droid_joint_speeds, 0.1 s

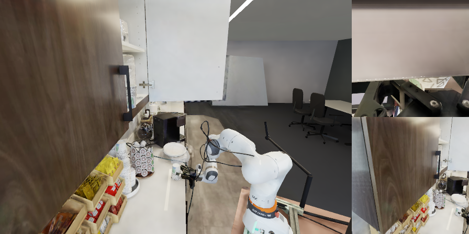R joints -35 80 -13 -85 120 68 -160, 611 -251 66, 82 49 28, -51 86 0, 88. Camera 38 789 879, 46 -84 -29, -88 -48 0

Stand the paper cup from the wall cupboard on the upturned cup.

[0.09, -0.68, -0.15, -0.66, -0.12, -0.01, 0.02, 0.00]
